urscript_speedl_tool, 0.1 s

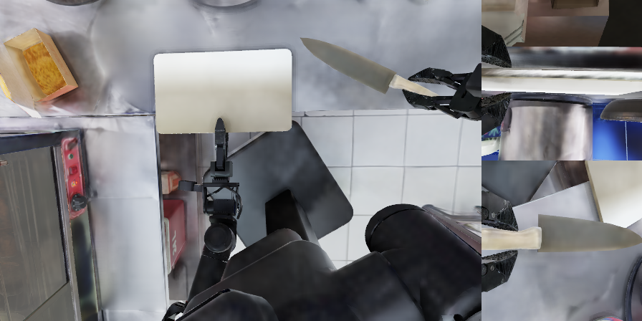R 362 733 63, -51 83 24, 42 -1 91, 26. L -109 843 -27, -2 22 98, -2 -98 22, 34. Camera 868, -6 98 -17, 100 6 0

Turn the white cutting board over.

speedl(in_tool([0.189, -0.071, 0.137, 0.19, 0.03, -0.17]), a=5) # right
rq_move(255) # right
speedl(in_tool([0.006, -0.066, 0.010, 0.04, 0.03, 0.04]), a=5) # left
rq_move(137) # left
